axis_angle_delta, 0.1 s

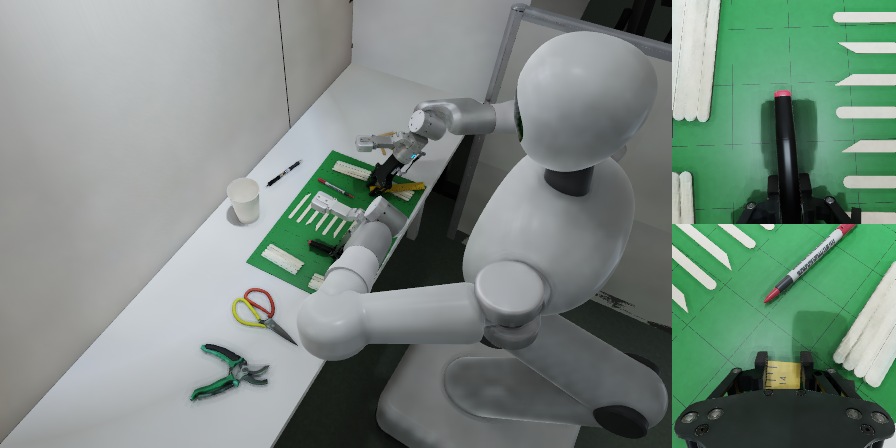R 460 -161 20, 39 36 -85, 67 -74 0, 27. L 434 86 20, 50 4 -86, 10 -100 1, 15. Camera 35 721 1131, 32 -51 -80, -85 -53 0

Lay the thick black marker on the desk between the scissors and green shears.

right position: 0.8 -0.5 2.4; rotation: 0.21 -0.19 -0.96 2.0; gripper: 1.5
left position: 0.2 1.5 2.5; rotation: -0.02 -0.63 -0.78 0.4; gripper: 0.0
